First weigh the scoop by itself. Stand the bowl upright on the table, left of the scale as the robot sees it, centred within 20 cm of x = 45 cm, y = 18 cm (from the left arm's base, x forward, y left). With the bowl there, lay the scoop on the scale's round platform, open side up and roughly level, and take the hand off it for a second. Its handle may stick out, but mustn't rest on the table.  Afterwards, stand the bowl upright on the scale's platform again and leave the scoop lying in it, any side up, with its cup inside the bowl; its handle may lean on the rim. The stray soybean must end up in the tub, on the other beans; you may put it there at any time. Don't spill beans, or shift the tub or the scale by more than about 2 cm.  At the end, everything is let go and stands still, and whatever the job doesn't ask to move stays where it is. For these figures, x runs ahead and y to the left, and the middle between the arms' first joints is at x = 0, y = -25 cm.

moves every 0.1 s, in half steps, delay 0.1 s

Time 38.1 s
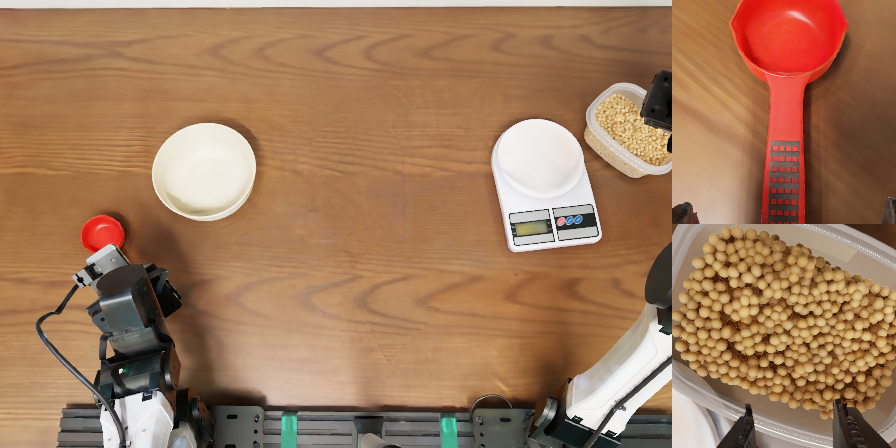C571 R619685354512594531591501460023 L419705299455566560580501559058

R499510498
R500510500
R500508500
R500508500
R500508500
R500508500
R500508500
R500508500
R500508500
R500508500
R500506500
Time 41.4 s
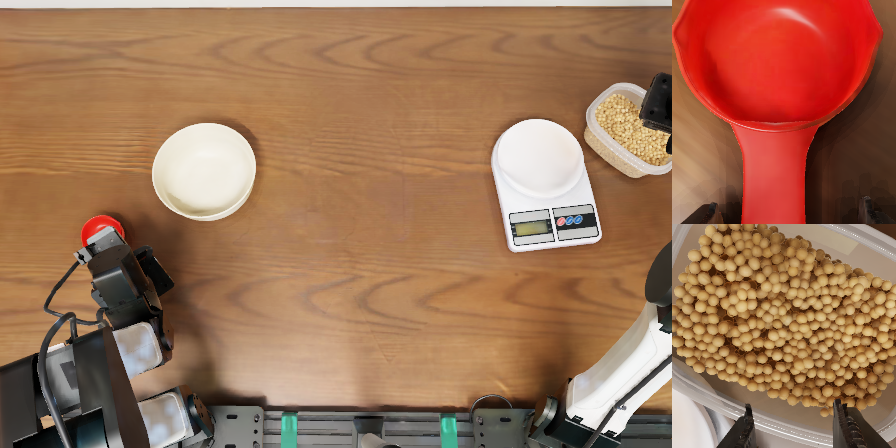C571 R619686354512595529591501460023 L412720310457567560582501558039

L497498504503500501488
L499498503502500499488
L500502500500500500488
L500502500500500500488
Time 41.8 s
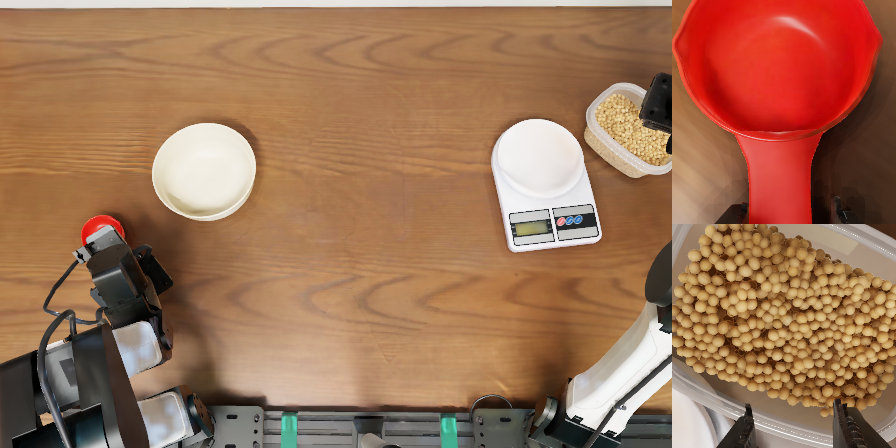C571 R619686354512595529591501460023 L411719310457567561582501558022

L500502500500498500489
L500502500500500500490
L502502499500500500494
L502502499500500500494
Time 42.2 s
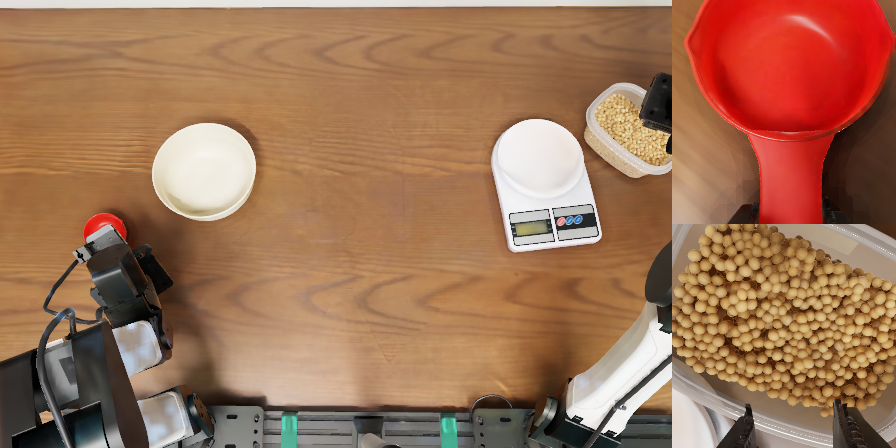C571 R619686354512595529591501460023 L411719310457566561582501558018

L502502499500500500494
L502474499499500498504
L501448497
L501410502
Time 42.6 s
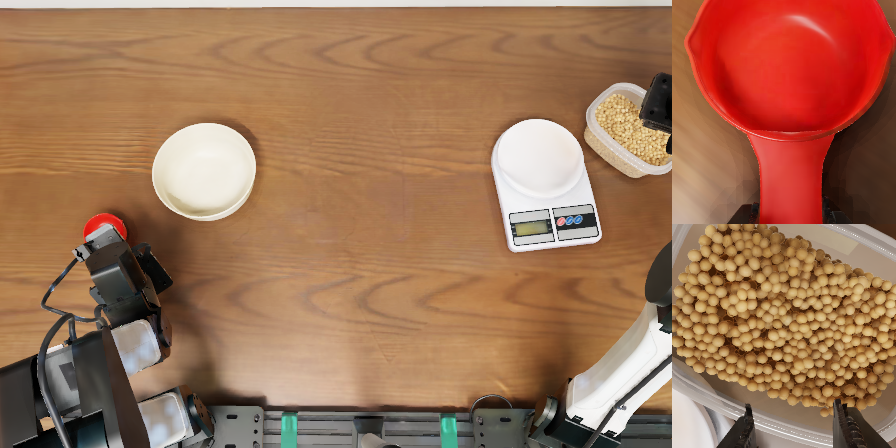C571 R619686354512595529591501460023 L412719309457569558582502558018

L494378516512500505500
L492358524516500506500
L494360521514500506500
L527376524506508504500
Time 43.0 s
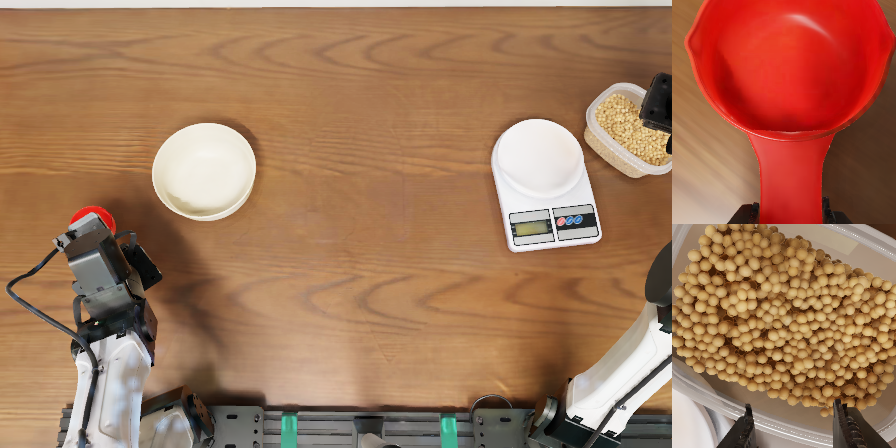C571 R619686354512595529591501460023 L412703309458570557582502558018

L561390528499514503500
L602428535493524504500
L621458539491526504500
L633484535487528502500
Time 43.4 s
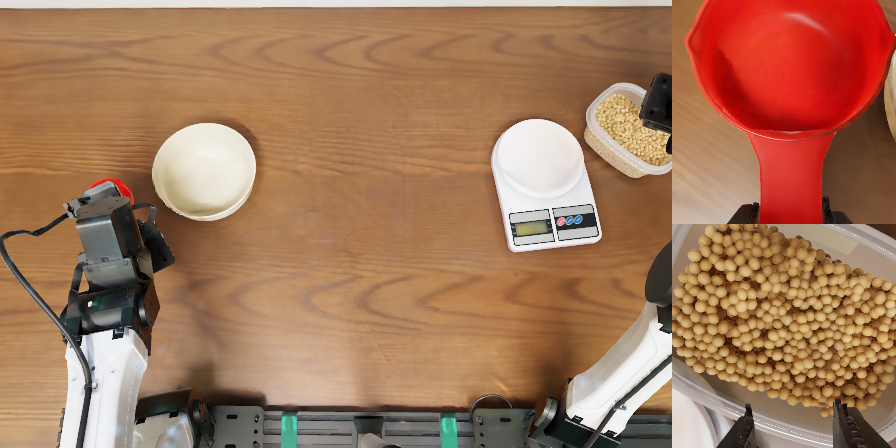C571 R619686354512595529591501460023 L426690313467574559590505544018

L634494533485526501500
L636494536488526499500
L639492539491528500500
L640494536490530498500
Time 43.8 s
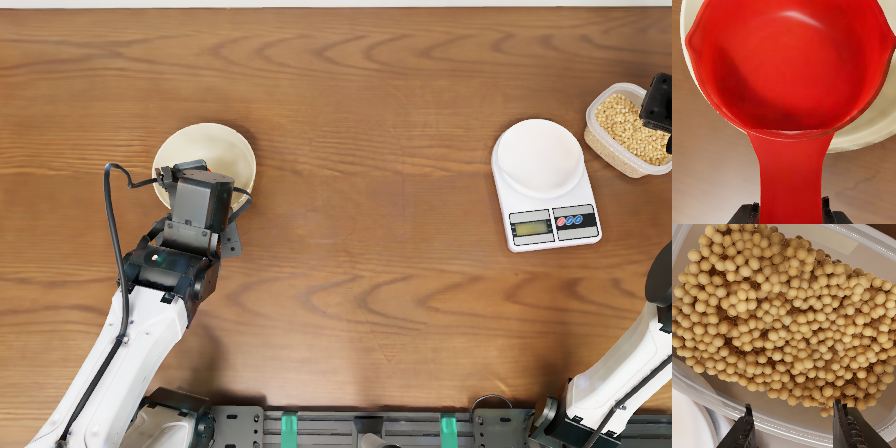C571 R619686354512595529591501460023 L452691319481581555597509520018

L642496535492532497500
L645498536494534496500
L651500535493538495500
L654502534492540493500
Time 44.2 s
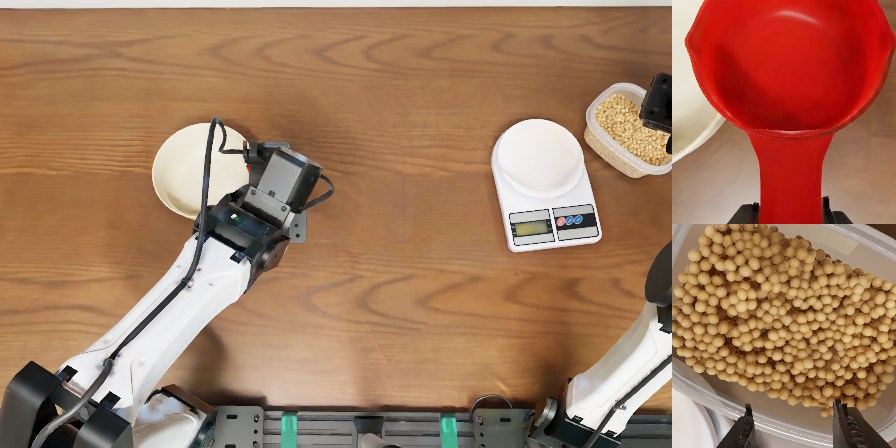C571 R619686354512595529591501460023 L478692325493585553600509498018

L659502534492544493500
L661502533494548492500
L662502530496550493500
L662504530498550492500
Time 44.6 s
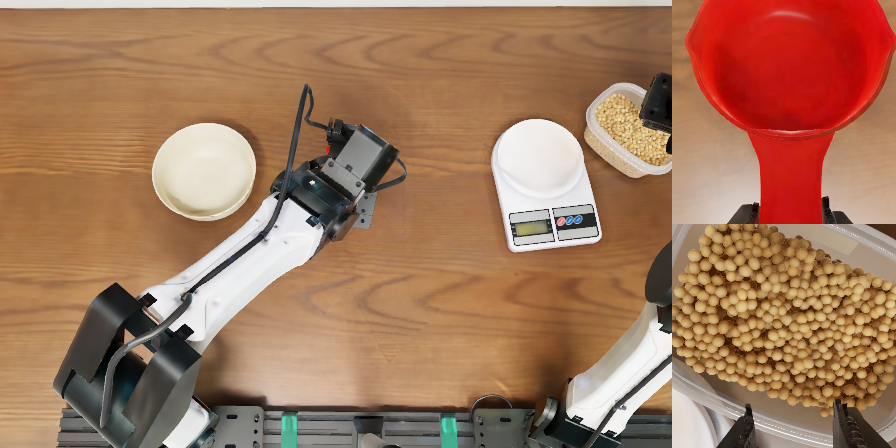C571 R619686354512595529591501460023 L504693331508587549597505475018

L664504531500552491500
L663504529503552492500
L665504528505554491500
L664504527506554490500
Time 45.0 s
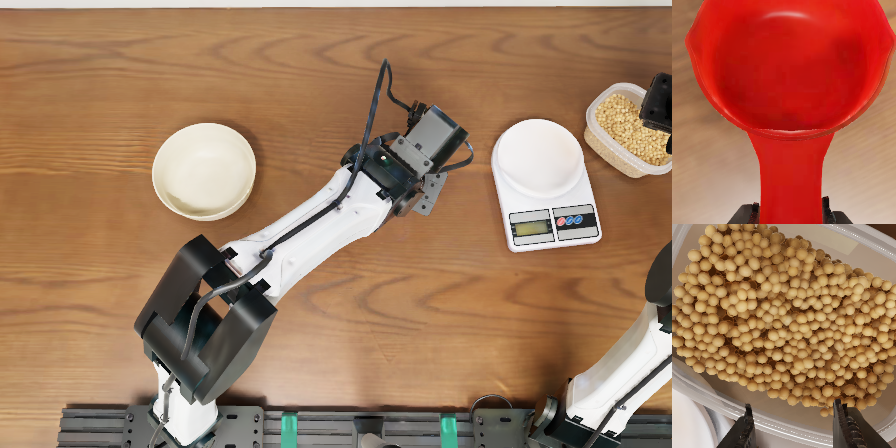C571 R619686354512595529591501460023 L531695337524586545587501451018

L664506527508554489500
L663506525511554490500
L664508522511554490500
L638532513510546493500
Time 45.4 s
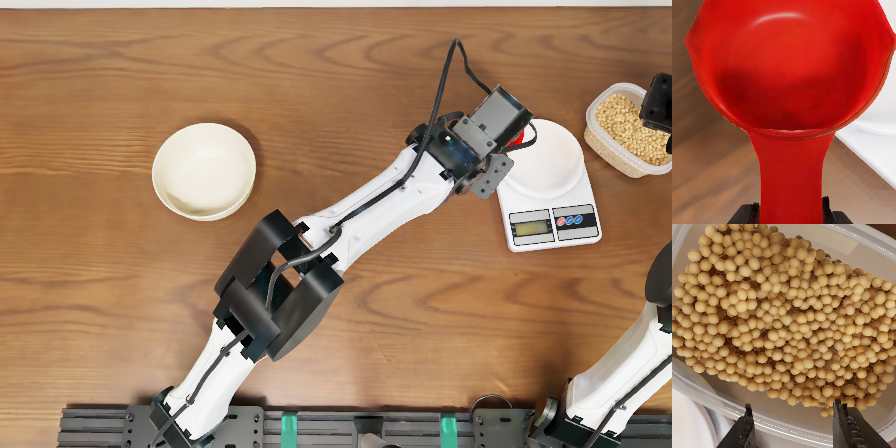C571 R619686354512595529591501460023 L558696343541582541572499430018

L614556509510540493500
L566568499505526497500
L533566495502516499500
L514544491500510500500
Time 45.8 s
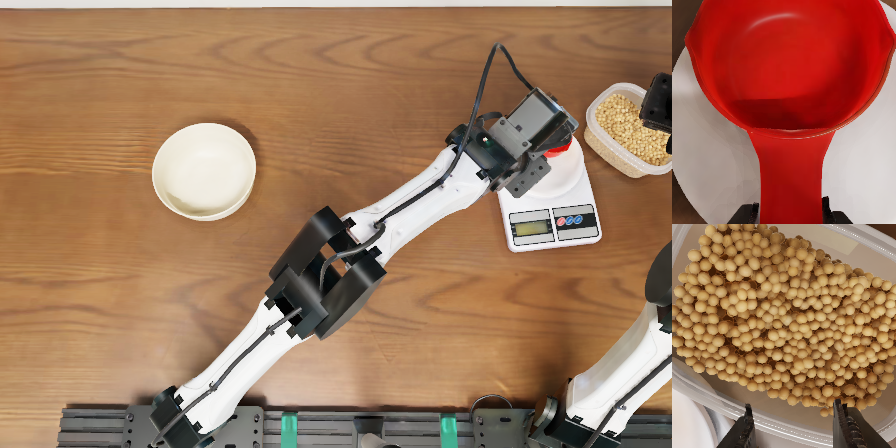C571 R619686354512595529591501460023 L575704346551578537559500419018

L505536488498506501500
L499540485495504504500
L497536484495504507500
L497532486495504504500
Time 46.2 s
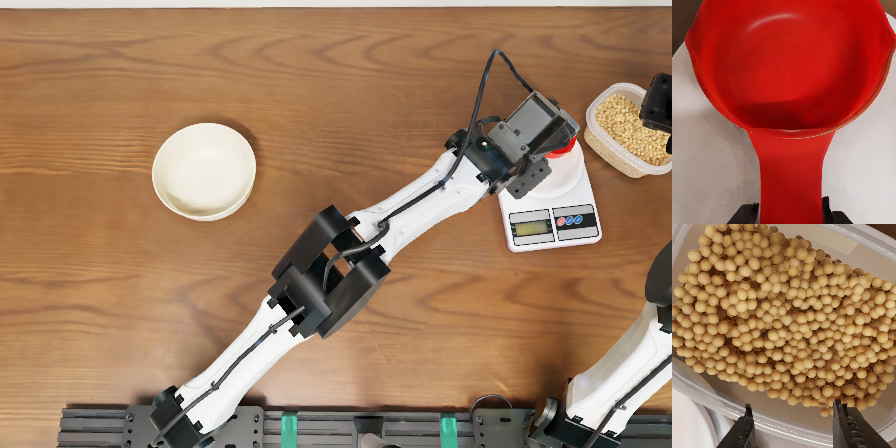C571 R619686354512595529591501460023 L576705346553576537557500418018

L497532486495504504500
L497532486495504504500
L497530486495504504500
L498524487495502504500
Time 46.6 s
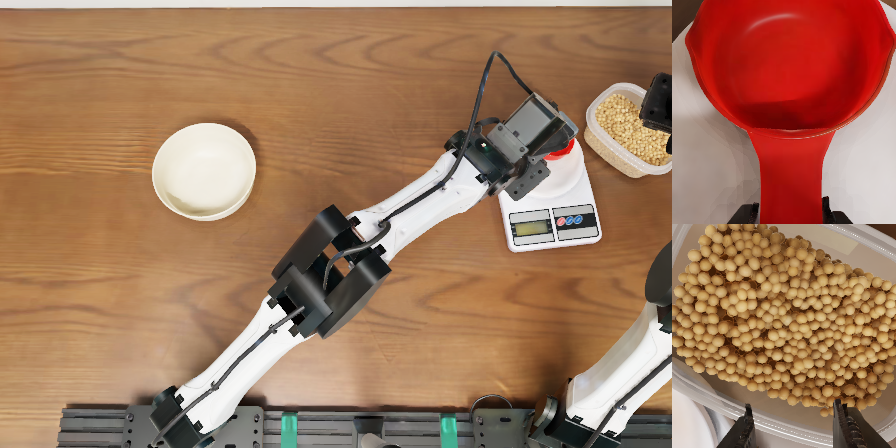C571 R619686354512595529591501460023 L576707346552577536557500418018

L500518491
L501512493
L500506496
hold
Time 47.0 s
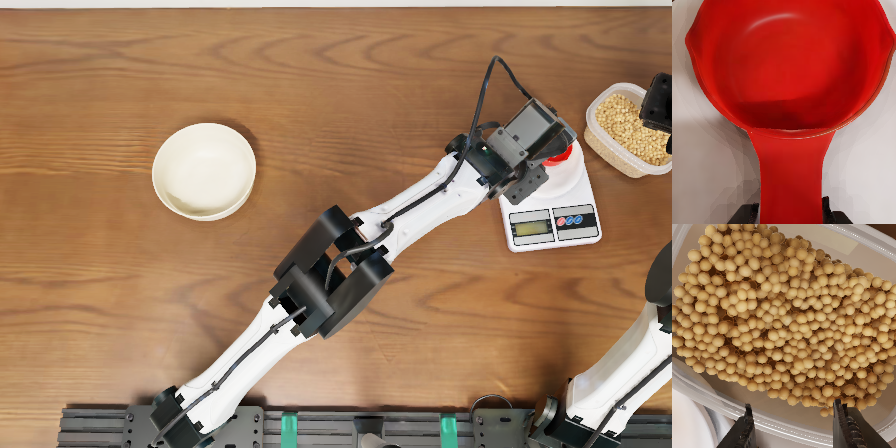C571 R619686354512595529591501460023 L576709345552578535556500417018

hold
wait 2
L499502498500500500540
L499502498500500500540
L499502498500500500521
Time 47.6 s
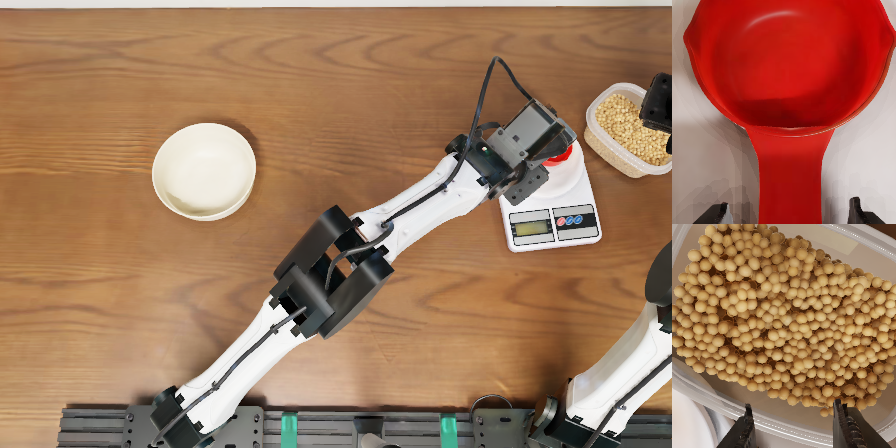C571 R619686354512595529591501460023 L576710345552578535556500417046

L501496502
L499496503
L499496503
L491480495
L482462491
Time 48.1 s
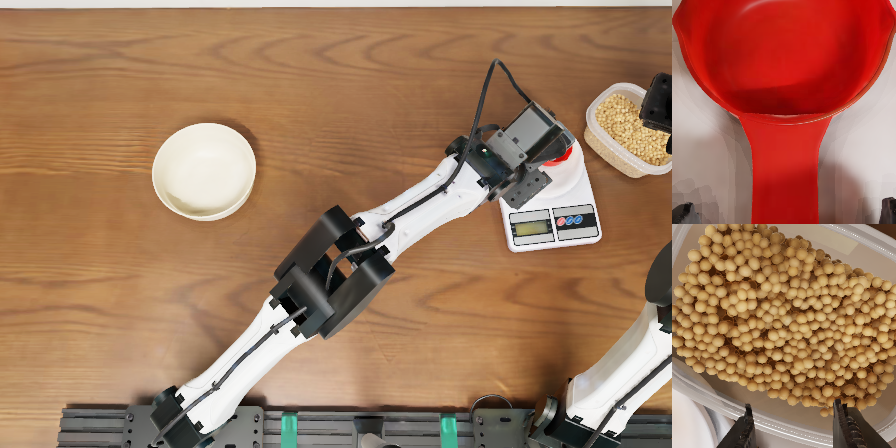C571 R619686354512595529591501460023 L575711344551579534556500417057

L471430481
L460402473505500496500
L466390476506500490500
L478380486511500486500
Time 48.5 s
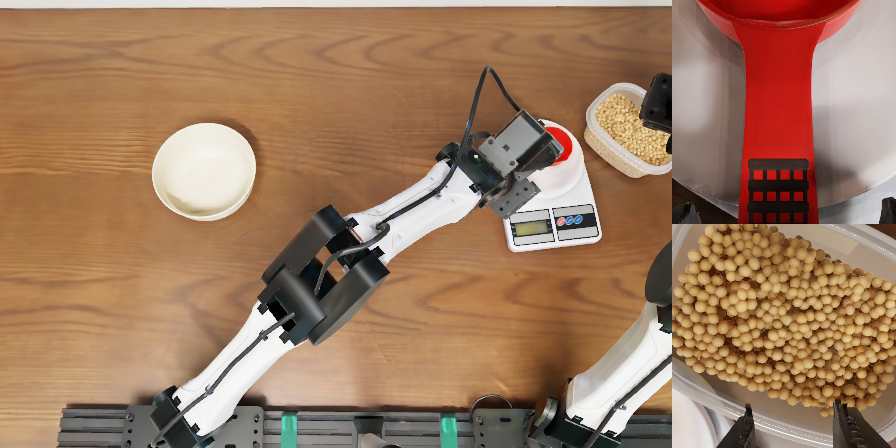C571 R619686354512595529591501460023 L570711339548582532556500417057

L490396498511500486500
L497422504510500488500
L500444504507500492500
L498450505507498492500
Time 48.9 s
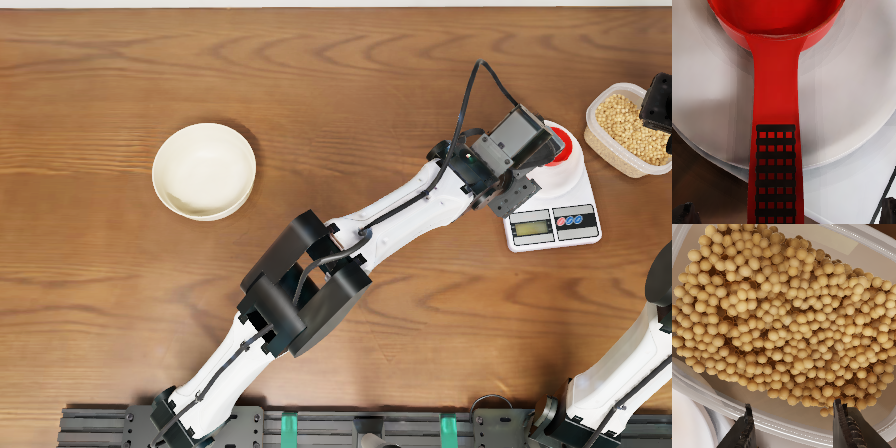C571 R619686354512595529591501460023 L568703337550580533556499417057

L499448507507498492500
L499448507507498492500
L502446508507500492500
L503458505505500493500
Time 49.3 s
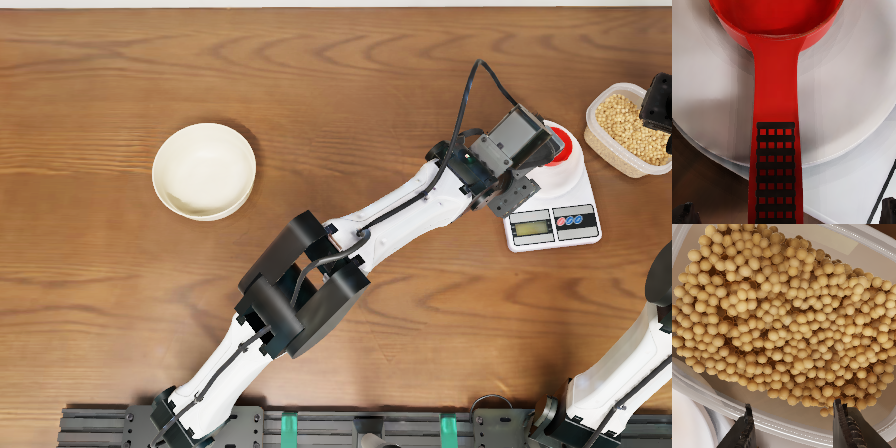C571 R619686354512595529591501460023 L568700337551579534556500417057

L502478504
hold
L500506500
L500506500
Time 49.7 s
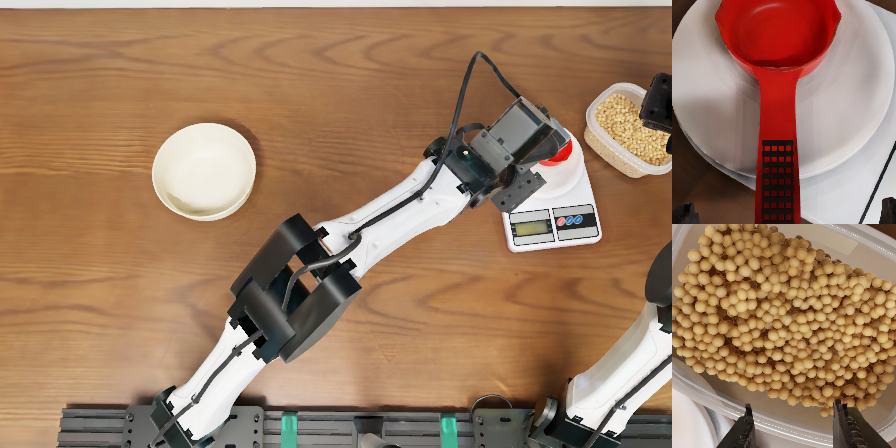C571 R619686354512595529591501460023 L568696338554577536555500417057

L500506500
L500506500
L500506500
L500506500
L500506500
L500506500
L500506500
L515524513
L527542524501498502500
L541560533
L544580536
L538578533
L534568528
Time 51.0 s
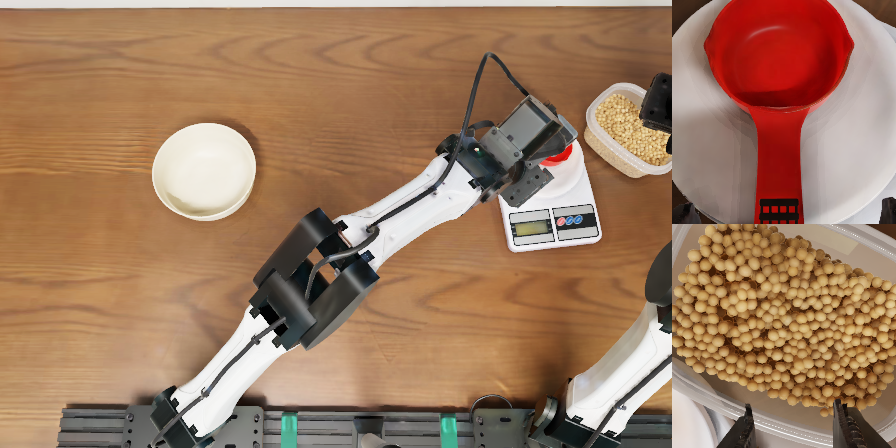C571 R619686354512595529591501460023 L574702342554576536555500417057

L521544516
L512526510
L505518506
L505516506
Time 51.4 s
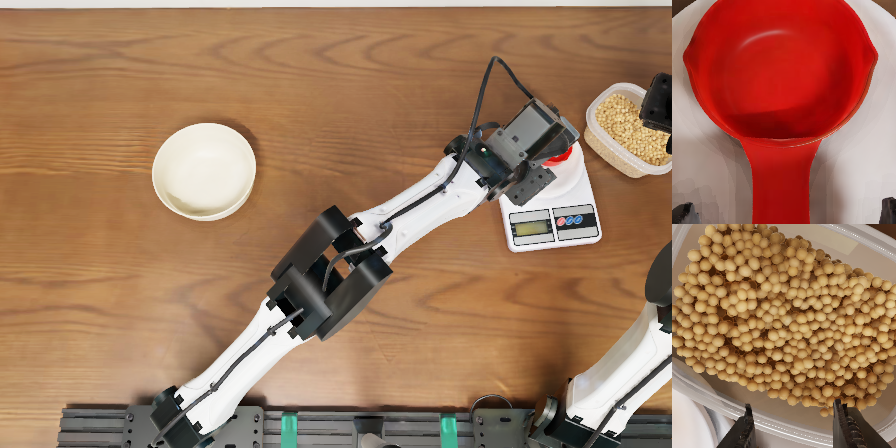C571 R619686354512595529591501460023 L577707345554576536555500417057

L503522505497496504494
L502524504497496504494
L499526503497498504488
L499518503499498503488
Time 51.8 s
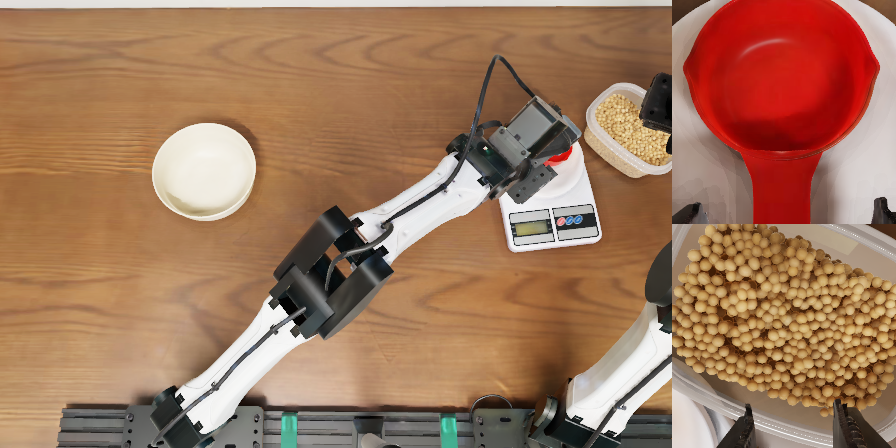C571 R619686354512595529591501460023 L578708345554576536555500417050

L499506503500498500488
L501496502502498499488
L501494502502498499488
L501494502502498499488
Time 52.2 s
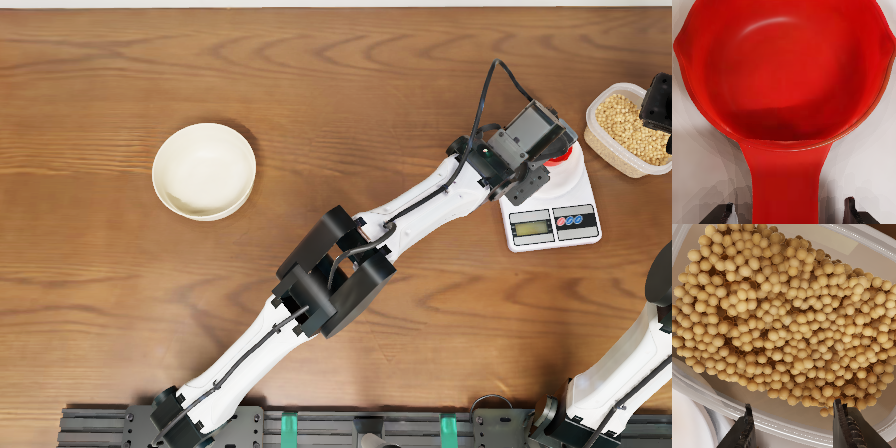C571 R619686354512595529591501460023 L577710345553577536556500417028

L503494501502500499488
L503496501500500500488
L504496500499500498489
L504496500500500500490
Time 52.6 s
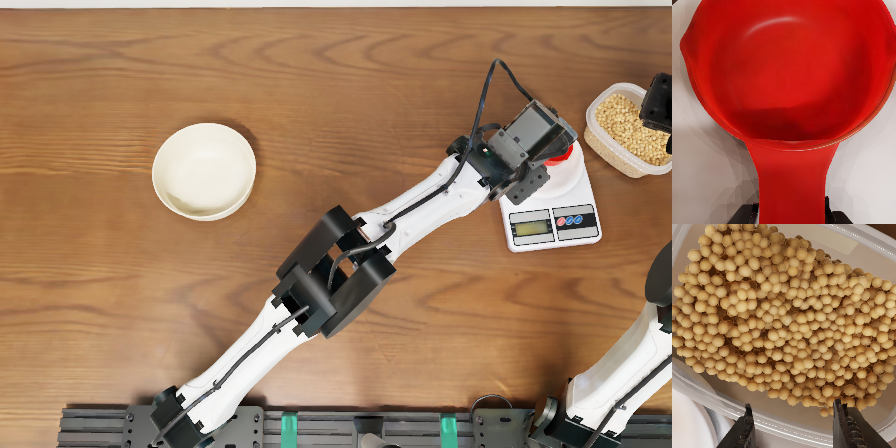C571 R619686354512595529591501460023 L577710346553577536557500418018

L501504497498502501494
L501506497500502500494
L498508496498502501494
L498508496498502501504
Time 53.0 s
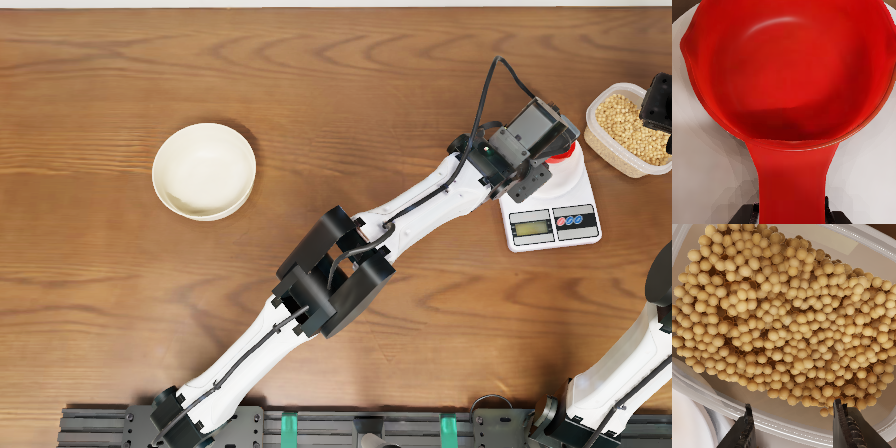C571 R619686354512595529591501460023 L578709346553576537557500418018

L498508496
L498508496
L498508496
L498508496
L498508496
L498508496
L498508496
L499482498
L499456498502500499500
L494414501505500496500
L492370506508498489500
L442366504505492491500
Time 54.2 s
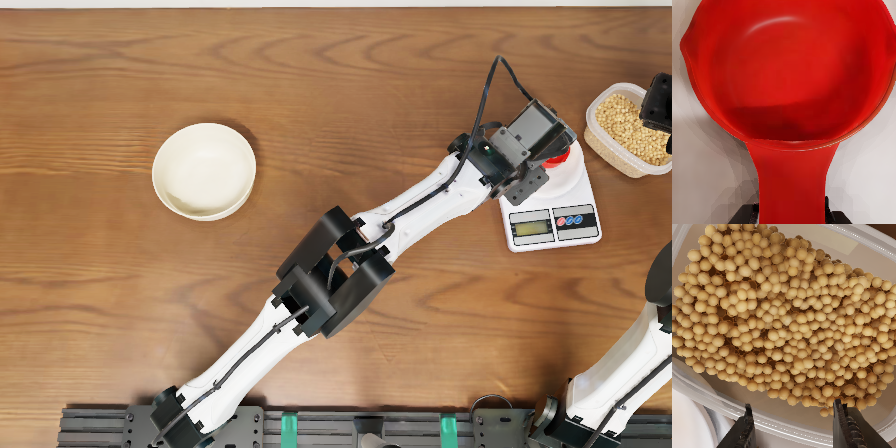C571 R619686354512595529591501460023 L575710344550580534557500418018

L400364504504486489500
L361374508500482491500
L344390514499478494500
L340414509498478496500
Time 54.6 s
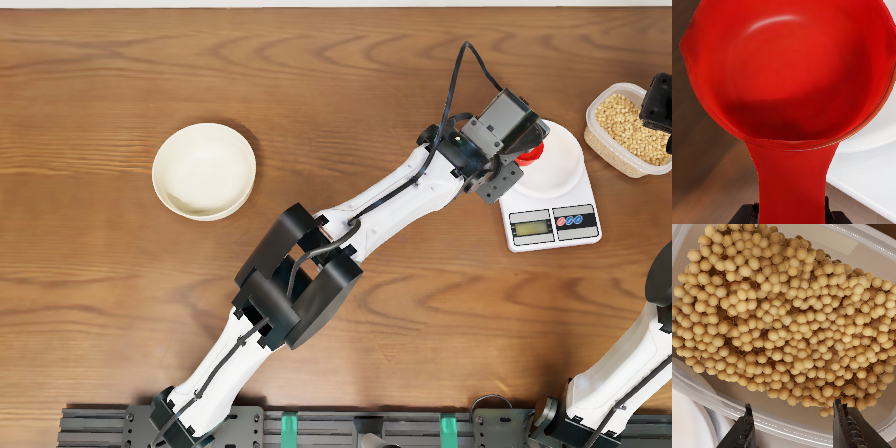C571 R619686354512595529591501460023 L559700342546582533561498421018

L346428499496480497500
L349432496496480497500
L348432494496480497500
L345432493497480499500
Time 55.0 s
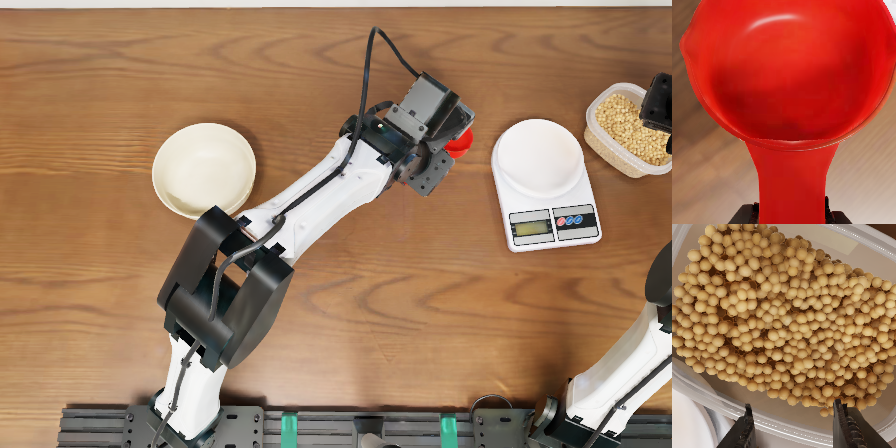C571 R619686354512595529591501460023 L532696342538586533571495430018

L345434493500482500500
L345438493501482502500
L346444490501484502500
L346446490501484502500
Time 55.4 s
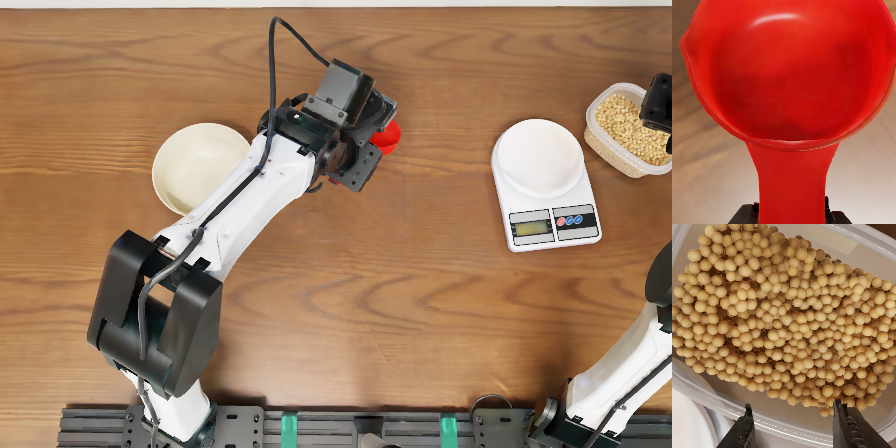C571 R619686354512595529591501460023 L505692341531590532580494440018

L346448490502484504500
L348450490502484504500
L347452488503486505500
L349454487503486505500
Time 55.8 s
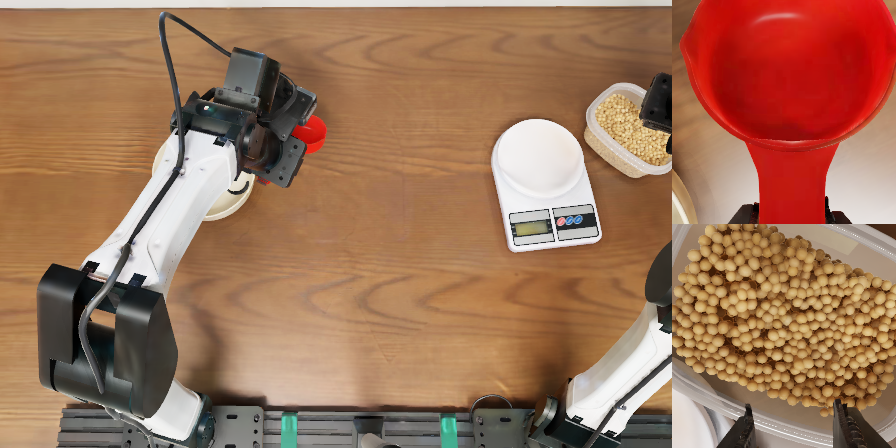C571 R619686354512595529591501460023 L478689340523592530587494451018

L349456487504486507500
L361480488505488506500
L373500491508490507500
L418538491507496505500
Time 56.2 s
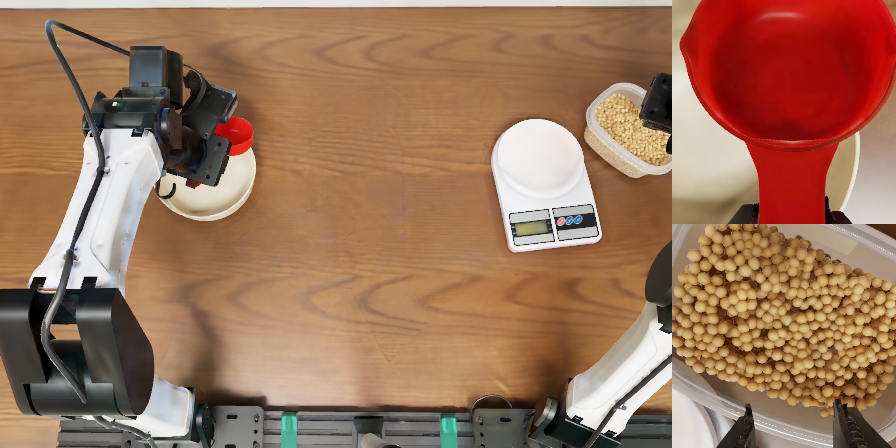C571 R619686354512595529591501460023 L452689339516594529593496462018

L456564492508502503500
L487582491505504502500
L497594488
L497582488
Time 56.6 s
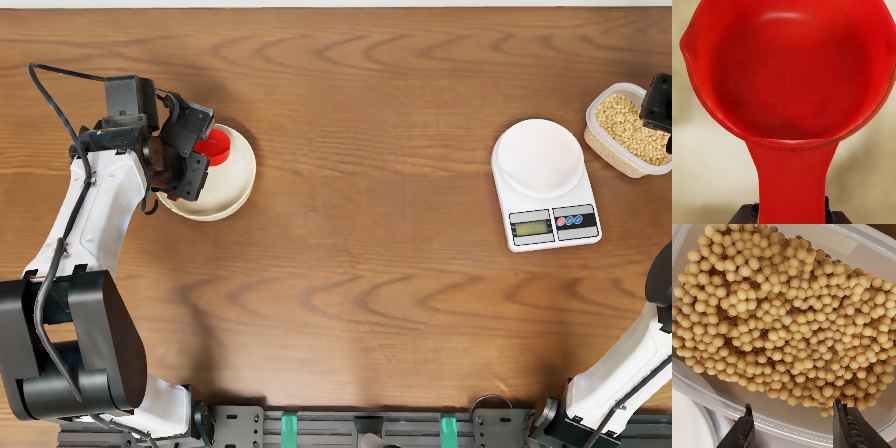C571 R619686354512595529591501460023 L444701339514593534593500463018

L497564488
L495536494
L495522498
L495510498
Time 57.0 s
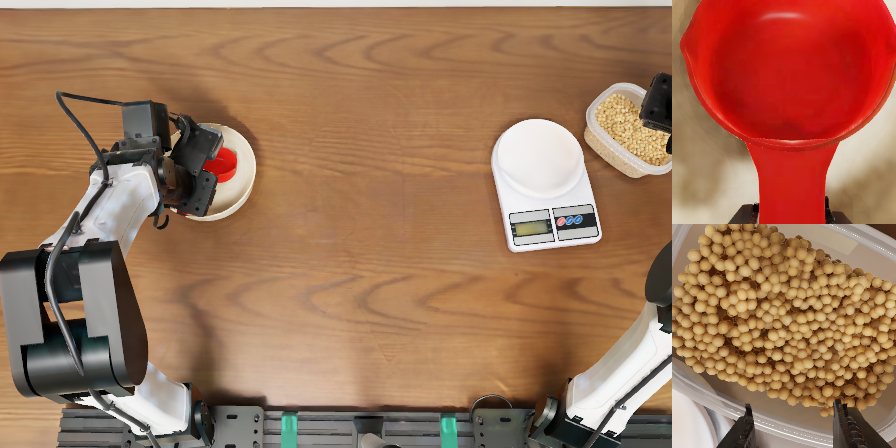C571 R619686354512595529591501460023 L445713338514594532593499462018

L495502498
L494500496
L496500495
L496500497
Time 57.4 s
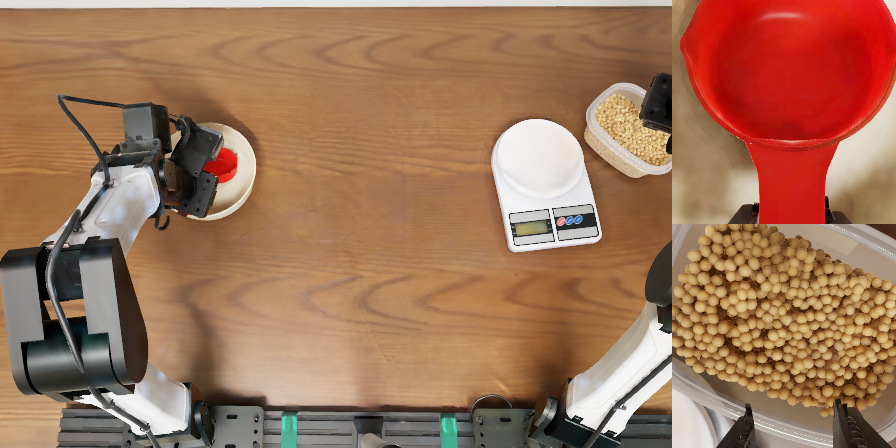C571 R619686354512595529591501460023 L445713338514593533593499462018

L496500497
L496500497
L496500497
L496500497
L496500497
L496500497
L496500497
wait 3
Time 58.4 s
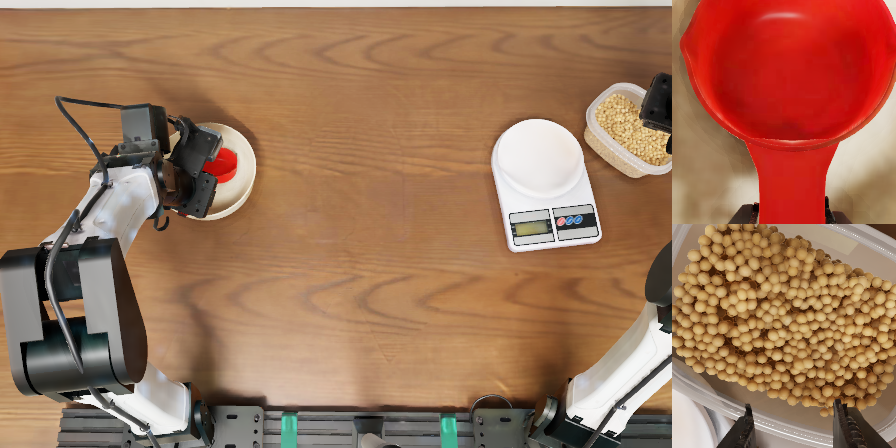C571 R619686354512595529591501460023 L445713338515593533593498462018

hold
R472500498 L499498498498500501526
R446500495501496502500 L499498498498500501526
R400502486502494504500 L501492506503500501515
R360492482504490507500 L503490510
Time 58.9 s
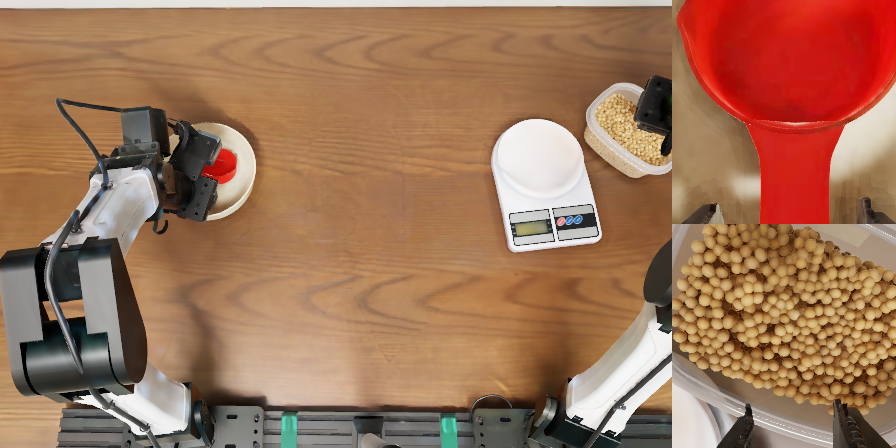C571 R616689353511595528592501461023 L444714336513594531593499463042

R337476481508490507506 L504464507
R335472480511492508506 L502438504
R335480476511494508506 L499398507508502498500
R337486472507496510500 L495364522515502499500
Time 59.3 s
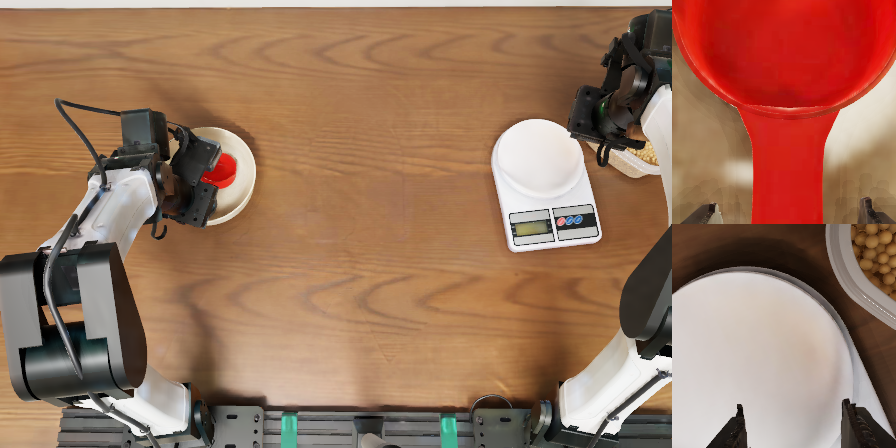C571 R590689351504595530595505470029 L444713331514596525593496464043

R339490472506498508500 L481354525522494500500
R344488472506498508500 L469360513526488503500
R344488472508498507505 L440398487525470506500
R346488473509500509505 L418426473526458507500
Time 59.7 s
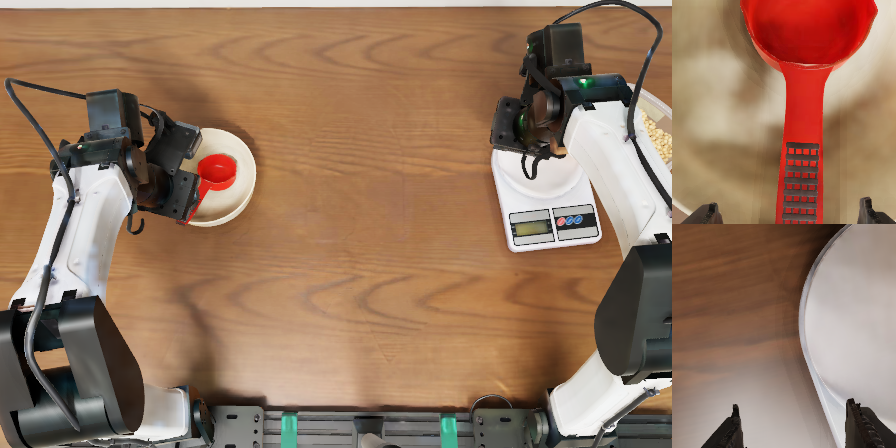C571 R561689348498595531597510478032 L439696329511595529595498468043

R348490472509500509505 L404450453525448506500
R350490471509500509500 L402468441522446505500
R351492473506500508500 L404470440523446502500
R349496478506500508500 L406468444525448501500
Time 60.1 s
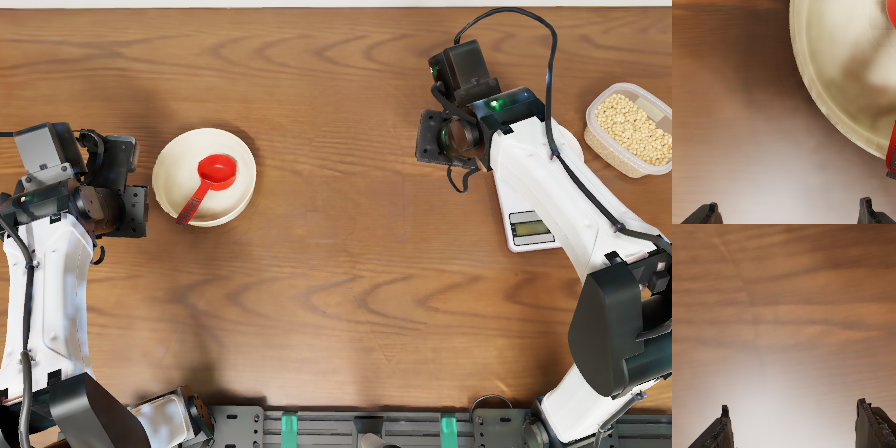C571 R534688344491594534598514486038 L422689321497591541600505496043

R346496486508500507505 L423470455524456499500
R344500487508500507505 L441474466522466500500
R343500488508500507505 L472480487517482498500
R344498490509498509500 L494484501512494497500
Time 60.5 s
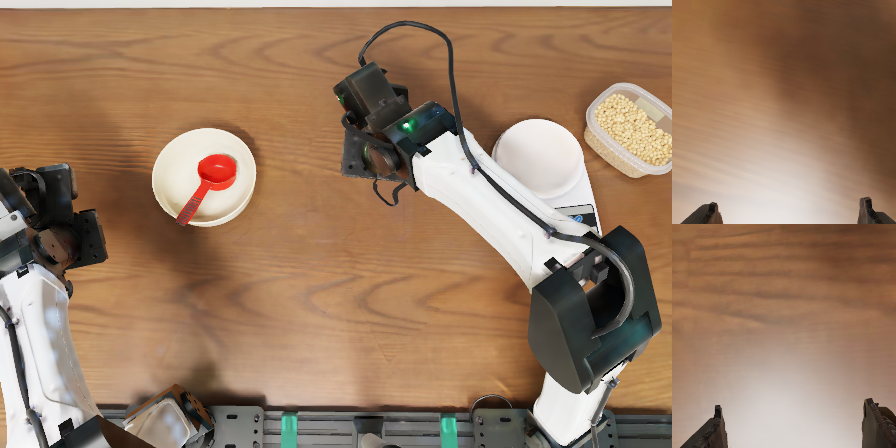C571 R507689340485592536598518493043 L408687312483587547597507522043

R344498487508498507500 L505484511510500497500
R347500483508498507500 L506484513510502497500
R353502485508498507500 L506484513510502497500
R359502484507498505500 L506482513510502497500
